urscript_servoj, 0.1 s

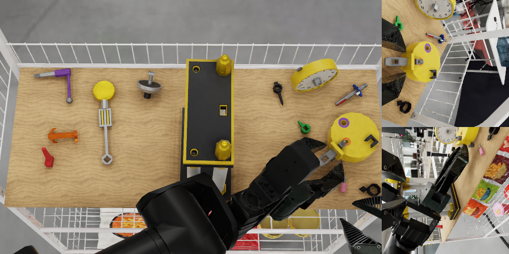R joints -45 -88 87 -120 119 15 -9, 425 -196 188, 60 72 -34, -77 64 1, 28. L joints -50 7 -83 -64 57 15 8, 556 -201 47, 54 -68 -50, -78 -62 0, 34. Camera 238 30 1025, 35 0 -94, 1 -100 0
servoj([-0.7914, -1.5375, 1.5253, -2.0962, 2.0692, 0.2644, -0.1519]) # right
rq_move(179) # right
servoj([-0.8771, 0.1236, -1.4435, -1.1243, 0.9982, 0.2568, 0.1427]) # left
rq_move(163) # left

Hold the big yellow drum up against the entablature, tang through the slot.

servoj([-0.8773, 0.1119, -1.4451, -1.1024, 0.9936, 0.2514, 0.1364]) # left
rq_move(162) # left
